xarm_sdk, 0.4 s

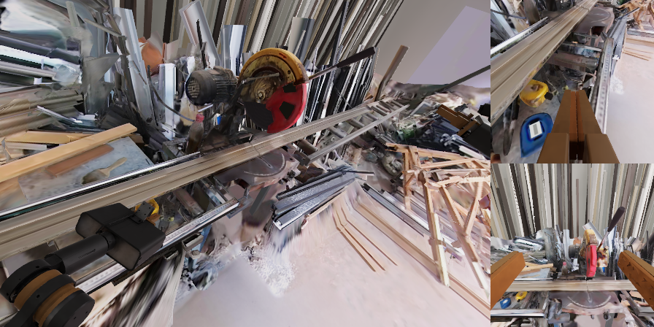R 586 -680 607, 92 39 5, 39 -92 0, 72. L 703 -112 168, 59 -68 -44, -76 -66 0, 0. Base. Head -30 42. Camera 339 -16 677, 64 -51 -58, -38 -86 33
right.set_servo_cartesian([586.3, -679.8, 606.5, -3.8, -87.0, -153.3])
right.set_gripper_position(850)
left.set_servo_cartesian([703.0, -112.0, 167.7, 179.6, -63.6, -48.7])
left.set_gripper_position(0)
base.move(0.0, 0.0, 0.0)
head.move(-29.9, 41.9)

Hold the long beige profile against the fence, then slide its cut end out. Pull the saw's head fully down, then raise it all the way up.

right.set_servo_cartesian([586.2, -679.6, 606.6, -2.2, -86.9, -155.0])
left.set_servo_cartesian([703.0, -112.0, 167.5, 179.8, -63.7, -48.9])
base.move(18.0, -8.5, 0.0)
head.move(-29.8, 42.0)
